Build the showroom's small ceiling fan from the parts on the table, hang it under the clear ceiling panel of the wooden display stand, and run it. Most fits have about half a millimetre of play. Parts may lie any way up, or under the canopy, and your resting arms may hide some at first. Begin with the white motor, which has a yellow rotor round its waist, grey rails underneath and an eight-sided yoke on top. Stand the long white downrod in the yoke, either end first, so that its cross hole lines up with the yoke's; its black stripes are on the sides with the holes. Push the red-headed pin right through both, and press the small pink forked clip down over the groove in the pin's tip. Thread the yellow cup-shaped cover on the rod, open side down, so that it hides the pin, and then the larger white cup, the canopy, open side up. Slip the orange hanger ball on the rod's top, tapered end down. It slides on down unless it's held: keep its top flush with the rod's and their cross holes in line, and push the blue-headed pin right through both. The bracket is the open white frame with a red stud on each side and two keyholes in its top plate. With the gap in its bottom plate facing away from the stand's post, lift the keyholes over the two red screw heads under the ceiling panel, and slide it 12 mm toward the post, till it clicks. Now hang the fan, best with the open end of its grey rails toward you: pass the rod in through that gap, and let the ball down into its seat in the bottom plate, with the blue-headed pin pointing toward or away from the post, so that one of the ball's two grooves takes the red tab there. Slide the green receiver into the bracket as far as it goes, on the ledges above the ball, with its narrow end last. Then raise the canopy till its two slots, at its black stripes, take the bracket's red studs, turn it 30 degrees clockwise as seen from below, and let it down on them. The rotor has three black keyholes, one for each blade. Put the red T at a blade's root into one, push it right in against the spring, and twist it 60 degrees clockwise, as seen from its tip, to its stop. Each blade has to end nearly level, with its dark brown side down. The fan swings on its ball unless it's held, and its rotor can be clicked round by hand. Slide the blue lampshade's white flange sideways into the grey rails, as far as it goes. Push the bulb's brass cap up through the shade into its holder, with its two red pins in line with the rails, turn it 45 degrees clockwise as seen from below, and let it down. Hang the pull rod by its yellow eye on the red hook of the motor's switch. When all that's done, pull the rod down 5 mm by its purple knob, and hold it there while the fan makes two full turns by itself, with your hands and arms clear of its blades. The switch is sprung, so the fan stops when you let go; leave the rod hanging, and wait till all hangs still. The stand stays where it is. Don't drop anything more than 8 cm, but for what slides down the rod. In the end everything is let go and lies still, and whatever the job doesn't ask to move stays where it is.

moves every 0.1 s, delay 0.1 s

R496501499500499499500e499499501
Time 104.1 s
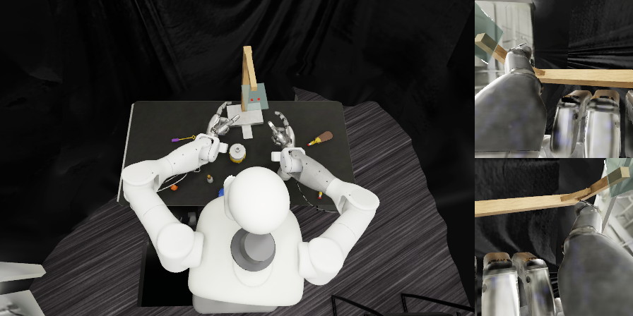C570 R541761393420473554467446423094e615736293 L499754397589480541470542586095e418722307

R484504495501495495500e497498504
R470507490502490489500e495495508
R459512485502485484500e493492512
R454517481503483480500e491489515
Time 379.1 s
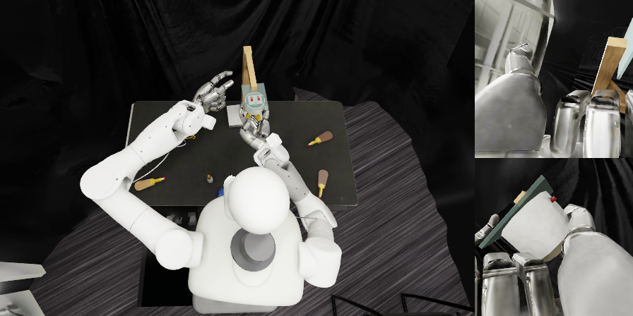C570 R519717384508449586600500491071e587766284 L497692392593471524498559581092e405692297

R500500501500491500490
R500500500500491500490
R501500500500491500490
R501500500500492500490
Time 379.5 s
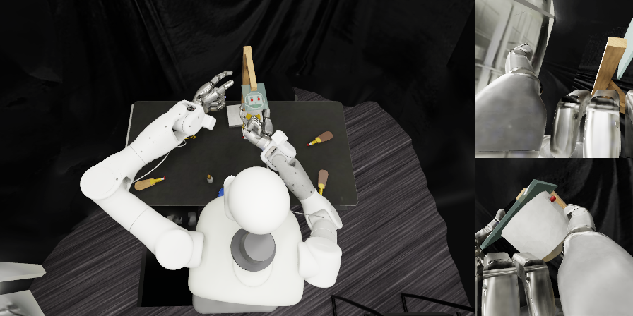C570 R519717385496449586600500505071e591765284 L497692392593471524498559581092e405692297

R501500500500492500490
R500499501500491501490
R501499501500491501490
R501500500500493500490
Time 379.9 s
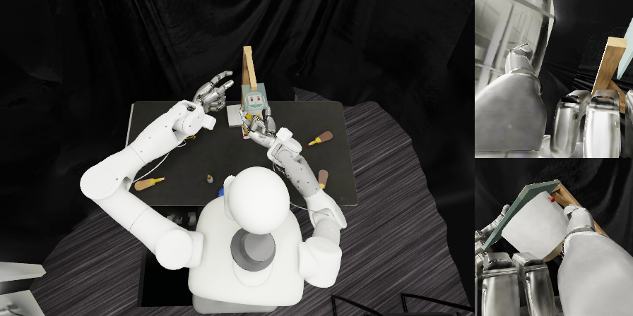C570 R519717385485450585598500518071e595762285 L497692392593471524498559581092e405692297

R501501500500495500490
R500501500500499500490
hold
R500501501500504500490
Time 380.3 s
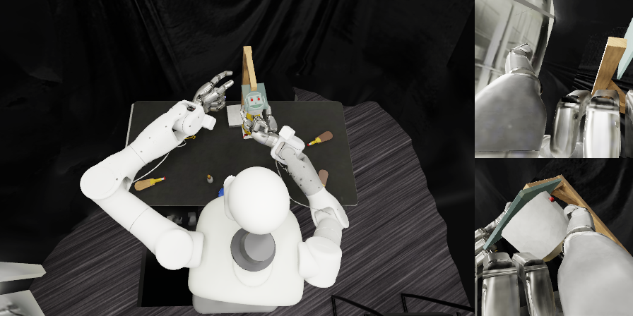C570 R520717385480449584597500523071e596761285 L497692392593471524498559581092e405692297

R500501500500506500490
R500500500500505500490
R500500501500505500490
R500500500500503500490
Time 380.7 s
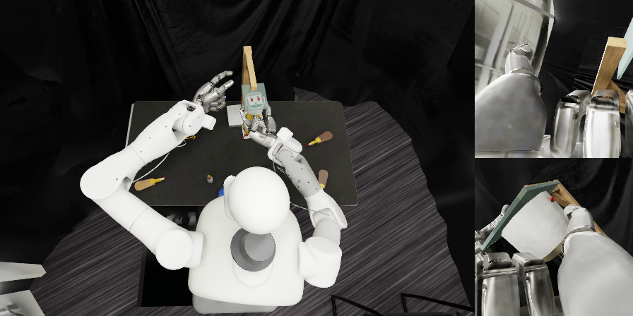C570 R520717385487449585599499515071e595762285 L497692392593471524498559581092e405692297

hold
hold
hold
hold
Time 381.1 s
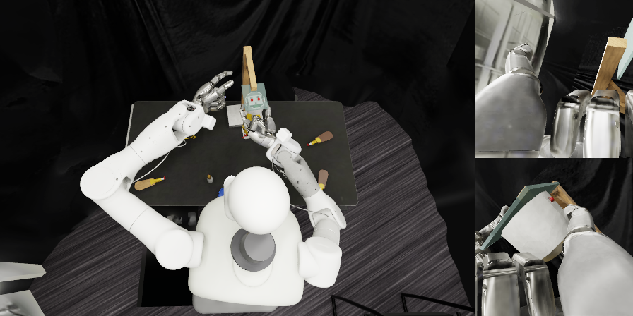C570 R520717385488449585599499514071e594763285 L497692392593471524498559581092e405692297

hold
hold
hold
hold
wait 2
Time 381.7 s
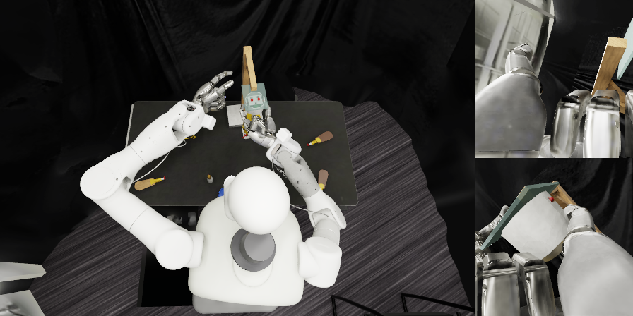C570 R520717385488449585599500514071e594763285 L497692392593471524498559581092e405692297

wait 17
R500500500500498500490
R500500500500496500490
R500500500500495500490
R500500500500495500490
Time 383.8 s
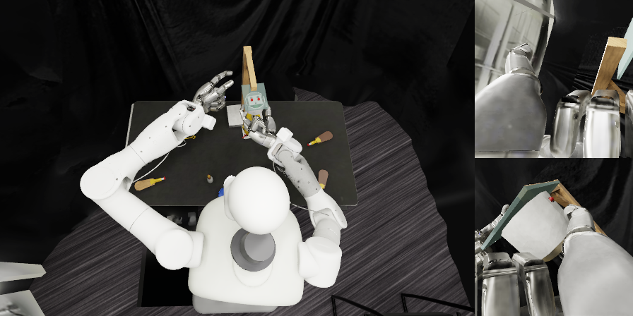C570 R520717385485449585599500517071e595762285 L497692392593471524498559581092e405692297

R500500500500496499490
R500501499
hold
R500501500
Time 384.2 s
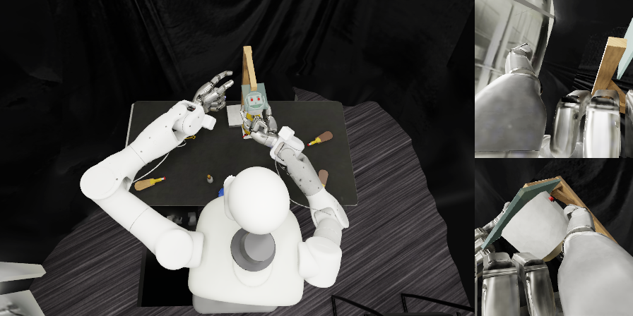C570 R520717385481449584598499521071e596761285 L497692392593471524498559581092e405692297

hold
hold
hold
hold
hold
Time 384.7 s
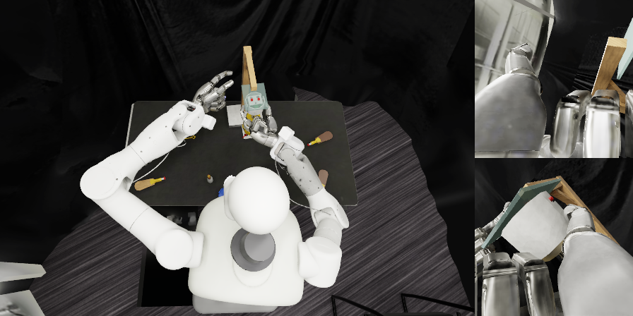C570 R520717385481449584598499521071e596761285 L497692392593471524498559581092e405692297

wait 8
R500500500500502500490
R500500500500505500490
R500500500500506500490
R500500500500506500490
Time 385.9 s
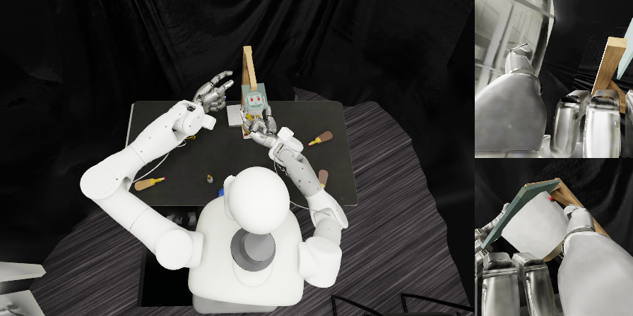C570 R520717385484449585598499518071e595762285 L497692392593471524498559581092e405692297

R500500501500504500490
hold
hold
hold
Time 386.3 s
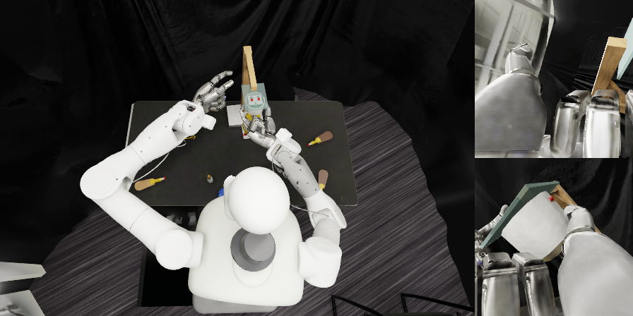C570 R520717385488449585599499514071e594763285 L497692392593471524498559581092e405692297

hold
hold
hold
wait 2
R500500500500500501521
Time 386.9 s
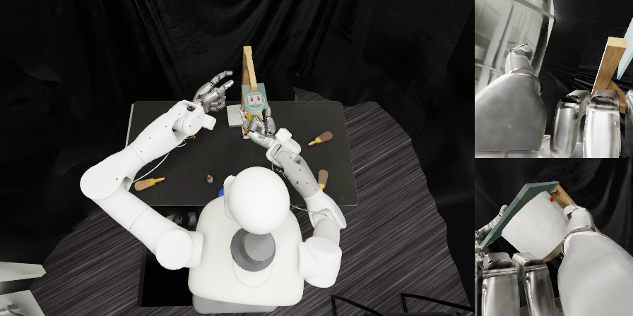C570 R520717385488449585599499513071e594763285 L497692392593471524498559581092e405692297

R500500500500500500521
R500500499500499500515
hold
hold
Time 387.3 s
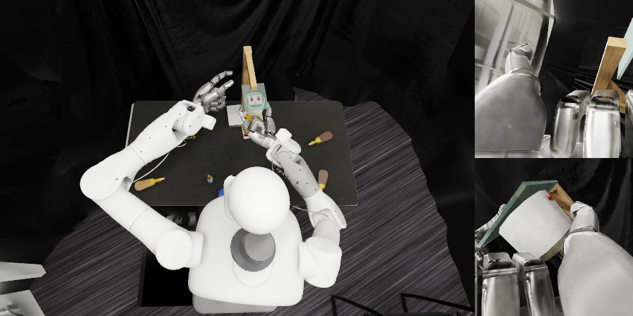C570 R520718385488450585599499513085e595763284 L497692392593471524498559581092e405692297

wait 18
R500500490e503502494
R501500471e510506482
R501501469e512506480
R501502486e506502491
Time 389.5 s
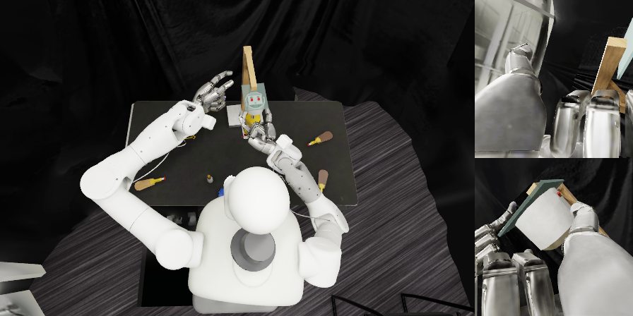C570 R520717377487449585599499514085e597764280 L497692392593471524498559581092e405692297

R501501498
hold
hold
hold
L500500500500500500460
